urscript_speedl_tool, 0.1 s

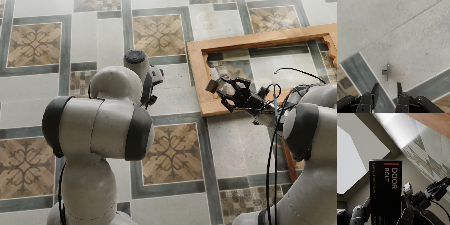R 210 992 534, -83 -3 56, -40 74 -54, 49. L -100 1141 528, 0 100 0, 90 0 -44, 34. Camera 1192, 1 92 39, 100 -1 0

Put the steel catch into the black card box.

speedl(in_tool([0.000, 0.000, 0.000, 0.00, 0.00, 0.00]), a=5) # right
rq_move(114) # right
speedl(in_tool([0.008, -0.008, 0.041, 0.00, 0.00, 0.00]), a=5) # left
rq_move(159) # left
